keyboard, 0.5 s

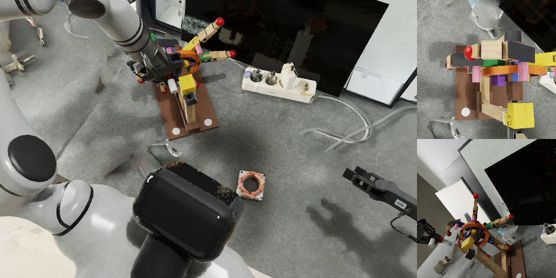R 291 724 220, -65 38 66, 68 67 29, 43. L -81 705 428, 24 96 14, 92 -27 28, 14. Camera 1013, 0 93 38, 100 0 0

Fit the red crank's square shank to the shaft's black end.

L> d12 f22 s1 k2 l1 x14
